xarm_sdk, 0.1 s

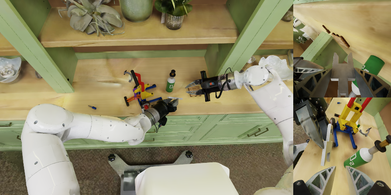R 520 -184 118, 23 74 -63, 89 10 44, 20. L 486 -105 83, 63 -72 -30, 45 65 -61, 37. Camera 85 53 809, 50 -2 -87, -5 -100 0
right.set_servo_cartesian([519.7, -183.9, 118.2, 144.9, -39.9, 120.4])
right.set_gripper_position(199)
left.set_servo_cartesian([486.0, -105.3, 83.1, -115.9, 47.1, -158.3])
left.set_gripper_position(368)

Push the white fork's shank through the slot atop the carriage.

right.set_servo_cartesian([519.7, -184.0, 118.1, 144.9, -39.9, 120.4])
right.set_gripper_position(193)
left.set_servo_cartesian([497.8, -117.6, 93.7, -110.3, 44.5, -151.3])
left.set_gripper_position(0)
